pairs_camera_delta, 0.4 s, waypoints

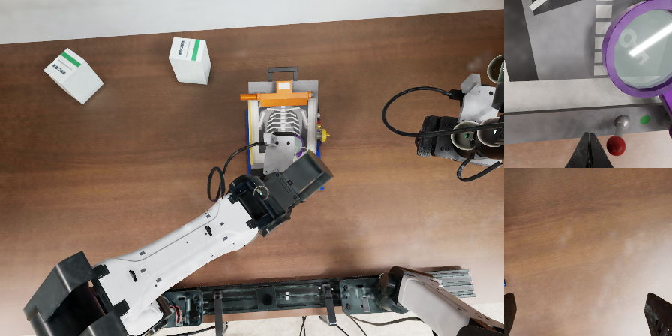R 350 -46 591, 7 -3 100, 98 18 -7, 80. L 59 9 679, 14 -27 95, 99 1 -14, 0. Camera 791, -1 -31 -95

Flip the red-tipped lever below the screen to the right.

R: position x=+0 y=+0 z=+0 grip=-1 | L: position x=+12 y=-2 z=-1 rotation rx=+0.2 ry=-0.1 rz=-0.2
